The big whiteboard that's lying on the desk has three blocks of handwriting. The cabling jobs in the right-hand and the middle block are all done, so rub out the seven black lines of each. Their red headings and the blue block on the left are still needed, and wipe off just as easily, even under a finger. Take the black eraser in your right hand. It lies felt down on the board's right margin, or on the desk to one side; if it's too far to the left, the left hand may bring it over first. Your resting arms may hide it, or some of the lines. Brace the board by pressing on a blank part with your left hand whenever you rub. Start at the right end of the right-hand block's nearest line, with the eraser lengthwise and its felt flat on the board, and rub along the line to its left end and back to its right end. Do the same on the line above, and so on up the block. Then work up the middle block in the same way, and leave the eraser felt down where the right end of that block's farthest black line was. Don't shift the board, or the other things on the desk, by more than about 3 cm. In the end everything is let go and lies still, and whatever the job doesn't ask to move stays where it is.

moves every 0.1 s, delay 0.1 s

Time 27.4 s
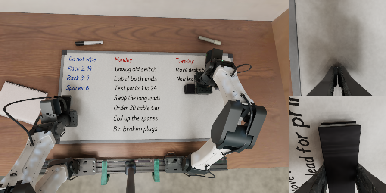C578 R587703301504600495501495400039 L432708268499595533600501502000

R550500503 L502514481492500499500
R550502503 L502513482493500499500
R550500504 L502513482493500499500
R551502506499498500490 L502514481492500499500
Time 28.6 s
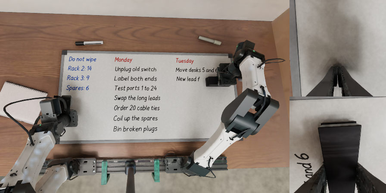C578 R609703313506600496503495400039 L432708268499595533600501502000

R452502503499501503490 L502514482492500499500
R453503497499502503490 L502514481492500499500
R450501496499502503490 L502514481492500499500
R448498495499502504490 L502513482493500499500
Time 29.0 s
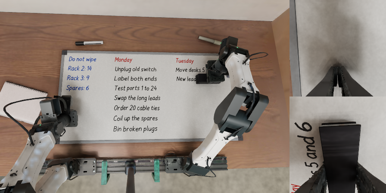C578 R596703315509600496504495400039 L432708268499595533600501502000

R448500495499502504490 L502513481492500499500
R448502496500502505490 L502514481492500499500
R448503496500502505490 L502514482492500499500
R448501496499502505490 L502513482492500499500
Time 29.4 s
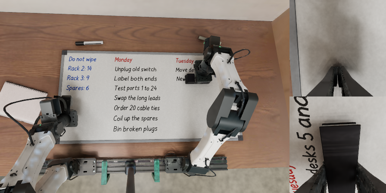C578 R582703315511599496504496400039 L432708268499595533600501502000

R446499495499502505490 L502513482493500499500
R446497495499502506490 L502513483493500499500
R448498495499503506490 L502513481492500499500
R479497495499503506490 L502514481492500499500
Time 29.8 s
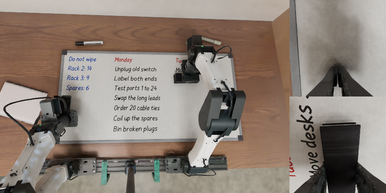C578 R568703315511599497505496400039 L432708268499595533600501502000

R510499495499503506490 L502513482493500499500
R531500496499503505490 L502513482493500499500
R544500495499503505490 L502514481492500499500
R549502495499501504490 L502514481492500499500
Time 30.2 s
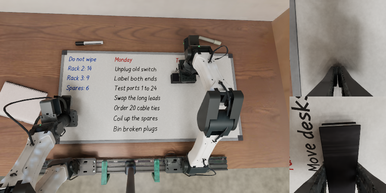C578 R570703314507600496502496400039 L432708268499595533600501502000

R547503496499499503490 L502514481492500499500
R546503497499498502490 L502514481492500499500
R546502498499498502490 L502514481492500499500
R548502499 L502514481492500499500
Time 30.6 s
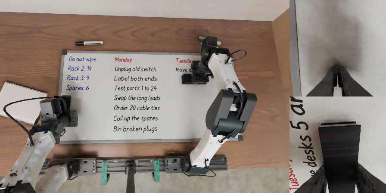C578 R584703314506600496501496400039 L432708268499595533600501502000

R551504500 L502513481492500499500
R551505501 L502513481492500499500
R551507500 L502513482493500499500
R551507502 L502513482493500499500
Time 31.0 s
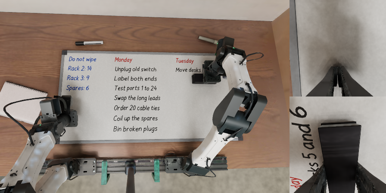C578 R596703315504600497501497400039 L432708268499595533600501502000

R553509503 L502514482492500499500
R550509504 L502514481492500499500
R536509515 L502514481492500499500
R522509527 L502513482493500499500
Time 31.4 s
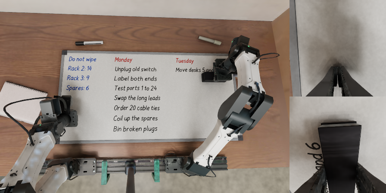C578 R610703318503600497502497400039 L432708268499595533600501502000

R513511523 L502513481492500499500
R495510516 L502514481492500499500
R476508510 L502514482492500499500
R463506510 L502513482492500499500
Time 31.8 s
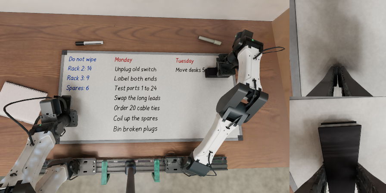C578 R612702324505600496502496400039 L432708268499595533600501502000

R450505509 L502513482493500499500
R444505503498500503490 L502513483493500499500
R446505498498501504490 L502513481492500499500
R446503496498502505490 L502514481492500499500
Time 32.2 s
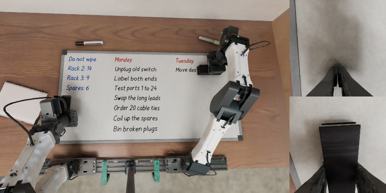C578 R598703327509599497504496400039 L432708268499595533600501502000

R446502495498502505490 L502513482493500499500
R445500495498502505490 L502513482492500499500
R445498496499501505490 L502514481492500499500
R445500496499501506490 L502513482493500499500
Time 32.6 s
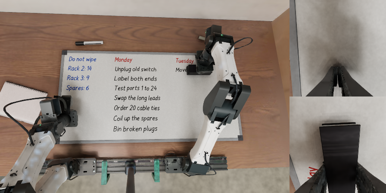C578 R584703326511599495503495400039 L432708268499595533600501502000

R447502496499502506490 L502513482493500499500
R439502495499502506490 L502514481492500499500
R435498496499501506490 L502514481492500499500
R432498495499502506490 L502514481492500499500
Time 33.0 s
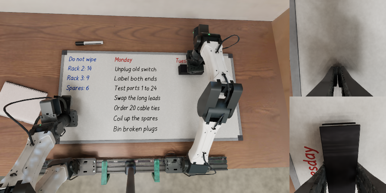C578 R574703326511599496503495400039 L432708268499595533600501502000

R466500496500501506490 L502514481492500499500
R509501496499503506490 L502514481492500499500
R535500495498504505490 L502513481492500499500
R548500495498503505490 L502513481492500499500
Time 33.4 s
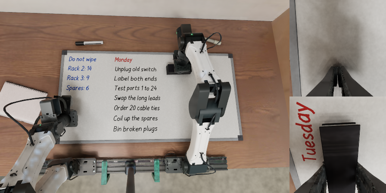C578 R564703326508600496504496400039 L432708268499595533600501502000

R552501495498502504490 L502513482493500499500
R549503496499500503490 L502513482493500499500
R545505498499498503490 L502514482492500499500
R544506498499497503490 L502514481492500499500
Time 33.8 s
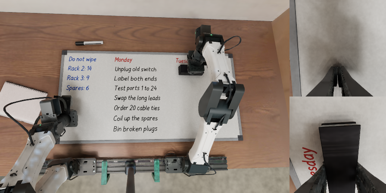C578 R579703326507600495501495400039 L432708268499595533600501502000

R546505499499498503490 L502514481492500499500
R550503500 L502513482493500499500
R551505500 L502513481492500499500
R548507499 L502514481492500499500
